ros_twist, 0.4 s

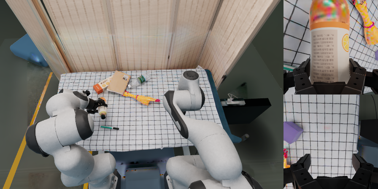R 336 -234 304, 2 -1 -100, -100 -2 -2, 72. L 438 273 149, 15 -56 -82, 39 -72 57, 60. Camera -163 -13 1219, 56 0 -83, -1 -100 -1

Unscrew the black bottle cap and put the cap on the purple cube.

right_twist: {linear: {x: 0.025, y: 0.116, z: -0.011}, angular: {x: 0.00, y: 0.00, z: -0.10}}
right_gripper: {position: 0.050}
left_twist: {linear: {x: -0.019, y: -0.110, z: 0.025}, angular: {x: -0.42, y: 0.38, z: 0.45}}
left_gripper: {position: 0.021}
